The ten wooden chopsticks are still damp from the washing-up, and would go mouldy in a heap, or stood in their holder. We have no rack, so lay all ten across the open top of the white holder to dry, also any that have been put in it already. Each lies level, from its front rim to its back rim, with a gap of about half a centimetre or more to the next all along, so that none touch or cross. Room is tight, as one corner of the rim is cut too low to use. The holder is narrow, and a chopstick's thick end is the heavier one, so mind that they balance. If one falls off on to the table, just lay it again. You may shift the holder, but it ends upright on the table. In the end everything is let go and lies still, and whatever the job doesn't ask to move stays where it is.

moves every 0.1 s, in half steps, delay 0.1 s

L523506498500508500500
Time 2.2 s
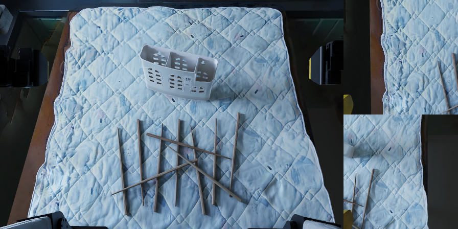C564 R577599321497588547600502503094 L427602321503590543600497499094

L545512496502516501500
L591526492502538504487
L622530488507554504487
L637532486512572508484
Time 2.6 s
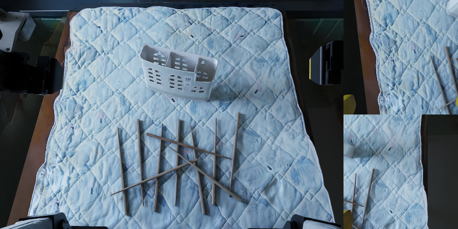C564 R577599321497588547600502503094 L437606320509592539599497486086

L635534489515580507490
L629536495516588508487
L626536500516592505491
L624538499517596504487
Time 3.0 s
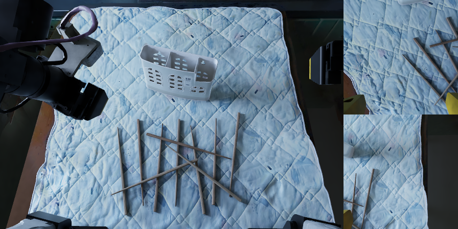C564 R577599321497588547600502503094 L459614316521592534584501446069

L626544500515598503491
L627554498512600503487
L628558497511602502491
L630570493511604502486
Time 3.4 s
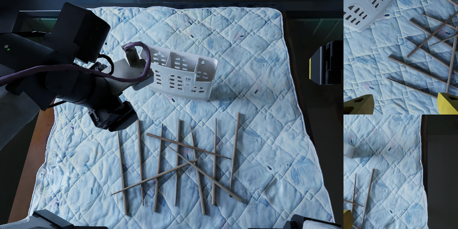C564 R577599321497588547600502503094 L478622315532592524548506413054

L632578490511604502490
L627598487510600499485
L622612488508596498489
L594614491508572495487
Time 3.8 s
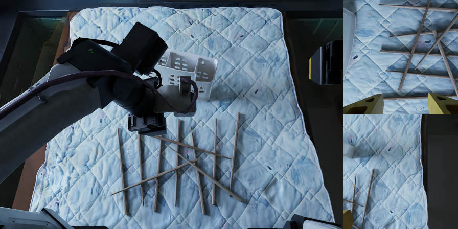C564 R577599321497588547600502503094 L497637314536593508500508400036

L574608495507550493492
L547584497506528490492
L535562501505516489500
L527532503505510489500
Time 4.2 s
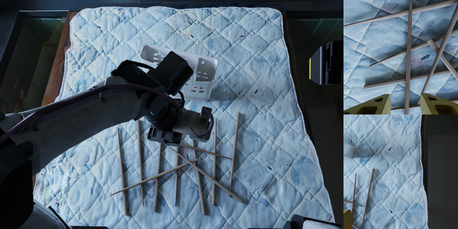C564 R577599321497588547600502503094 L505655312535594500476509403025

L523514501502508489500
L519502496500506493500
L515502491497506493500
L510504488495506497500
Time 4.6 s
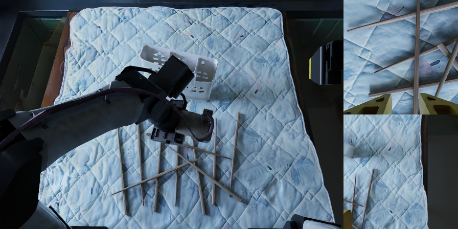C564 R577599321497588547600502503094 L507658314538593503475513404024

L508504488495506497500
L508506488495504497500
L504504491
L502504494
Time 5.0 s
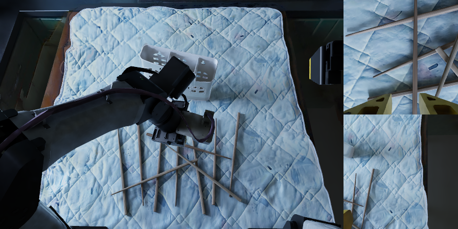C564 R577599321497588547600502503094 L508658313539592501474512404024

L499502497
hold
hold
hold
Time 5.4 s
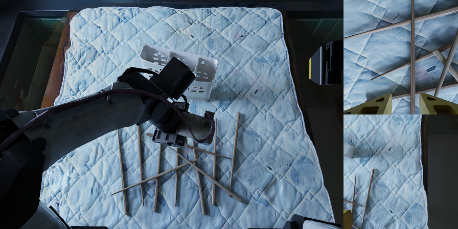C564 R577599321497588547600502503094 L508658312540592500473512404024

L500516500497500505500
L501532498493502507500
L501548498489502510500
L504552500488502511500
L507542504492502509500
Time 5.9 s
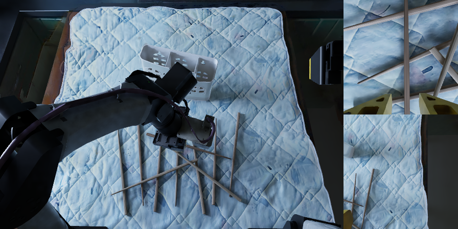C564 R577599321497588547600502503094 L508665311535593495472505404024

L509532508494502506500
L510516511498500503500
L511506512
L511500512500500500500
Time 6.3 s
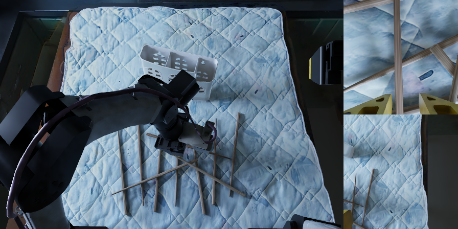C564 R577599321497588547600502503094 L507672310530595489472498404024

L511496512
L510494511
L506492509
L506490509
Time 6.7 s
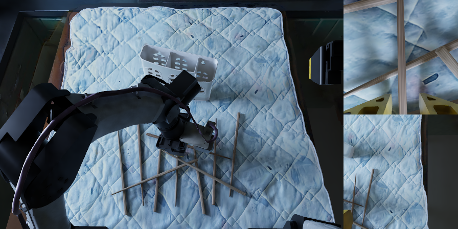C564 R577599321497588547600502503094 L508674311530595488472497404024

L506490509
L506490509
L503492507
L501496503
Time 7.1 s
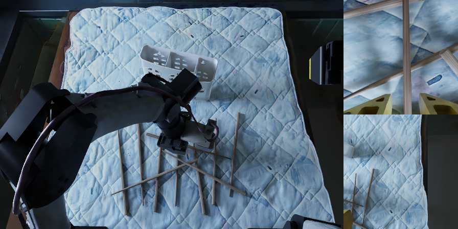C564 R577599321497588547600502503094 L509673312531595489471498404024

hold
hold
hold
hold
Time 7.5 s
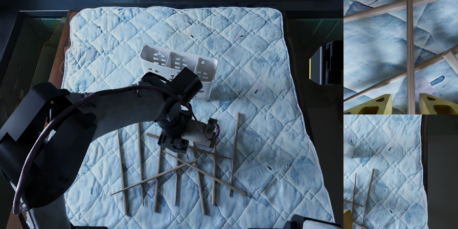C564 R577599321497588547600502503094 L509672312531594490471499404024

hold
hold
hold
L500500500500500500476
L500500500500500500477
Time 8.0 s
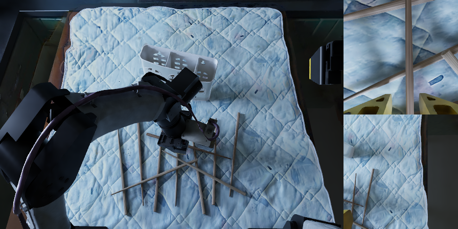C564 R577599321497588547600502503094 L509672312531595489471498404016

L500500500500500500492
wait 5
L500484500504500498496
L500466500508500495496
R480508490502496501495 L499424502510492492496
R460518477502490501495 L501382503511484490496
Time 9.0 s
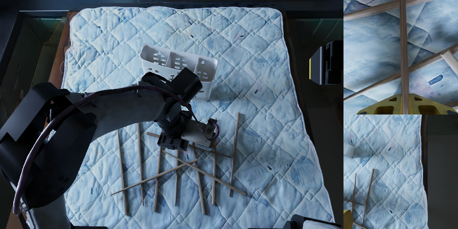C564 R577599321497588547600502503094 L509672312531595489471498404005

R422534455506478502487 L502340508509456489496
R393540441512468503489 L502320511504430491496
R376550430518456505483 L493330515497408493496
R372556432522450507488 L484350514491398496496
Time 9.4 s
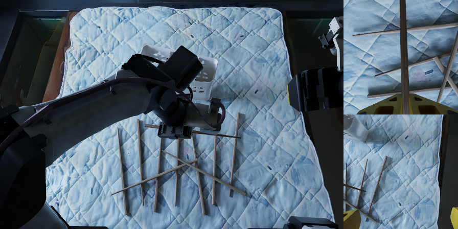C564 R563607312489589545598502519077 L511649314538592500490504401005

R372570440523444508482 L474378533488392497496
R374578448525442509488 L467396552488388497496
R380590457526442512482 L461420579492388495496
R384594462527444513488 L456440602493386493496
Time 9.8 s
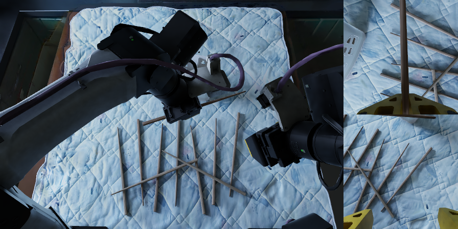C564 R542622297471585543584502553055 L510628319539591514536499407005

R397602475526452515482 L451472628493384493496
R405608482525456516488 L450494641492386495496
R426600497522472517486 L452508650492394495496
R440588509521482516492 L450512656494400494496
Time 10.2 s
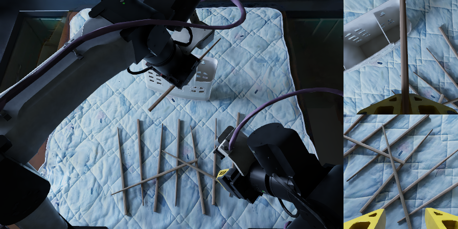C564 R528645288457583536564500577033 L506623338531591528578493437005

R452556519520492517492 L452518638497426498496
R463536524517498518500 L457524612498450503496
R470508524515502517500 L464522574497472505496
R475492520512502515500 L474518552498484506496
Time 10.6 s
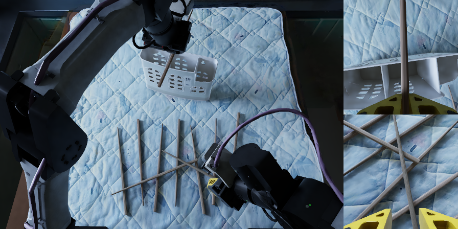C564 R524659287453581536559498580024 L501627359523591534594489467005

R480484516511502512500 L477510528498490506496
R485488509506502509500 L482502517501492506496
R490492505506502506500 L485498509502492504496
R492496505 L486496510505494503496
